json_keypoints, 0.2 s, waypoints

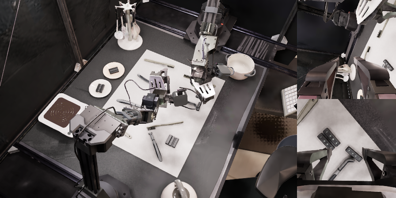R -125 -87 44, -17 -13 -98, -74 67 4, 53. L 19 -32 167, 16 -97 -18, -27 13 -95, 28. Camera -244 589 989, 27 -49 -83, -88 -48 0
{"right": {"points": [-104.2, -71.3, 161.5, -98.0, -111.0, 42.8, -151.6, -62.0, 45.8]}, "left": {"points": [-0.6, 84.1, 189.0, 12.3, -29.1, 144.3, 25.1, -35.5, 190.4]}}

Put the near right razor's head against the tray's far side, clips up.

{"right": {"points": [-98.5, -71.4, 165.3, -101.3, -109.5, 45.7, -144.4, -49.6, 50.5]}, "left": {"points": [-0.6, 84.2, 189.0, 12.3, -29.1, 144.4, 25.1, -35.5, 190.3]}}
